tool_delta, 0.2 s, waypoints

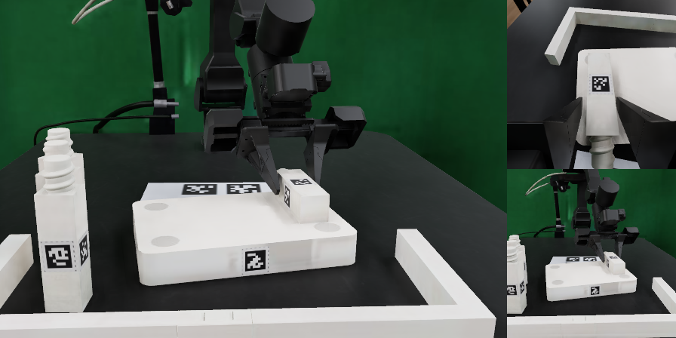R 48 178 594, 15 70 -70, -98 0 -21, 41. Camera 230, 0 26 96, 100 -1 0

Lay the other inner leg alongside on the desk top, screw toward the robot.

R502500496500500500501
